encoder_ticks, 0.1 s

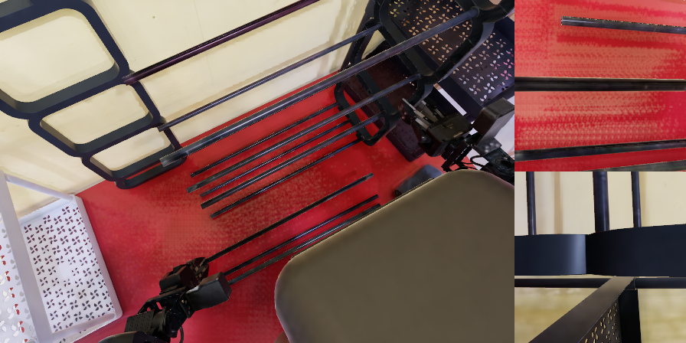R joints 68 -31 -24 -136 -39 -5 -7, 294 -376 255, 97 1 -25, 0 -100 -4, 23. L joints 44 55 -14 -138 -32 27 -36, 208 194 84, 32 -41 -85, -94 0 -35, 11. Camera 156 67 848, 25 -13 -96, -46 -89 0
2826,1695,1776,500,1599,1987,1972,23,2553,2677,1884,481,1689,2353,1638,11

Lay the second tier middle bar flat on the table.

2826,1695,1776,500,1599,1987,1972,0,2582,2681,1883,480,1688,2352,1645,0
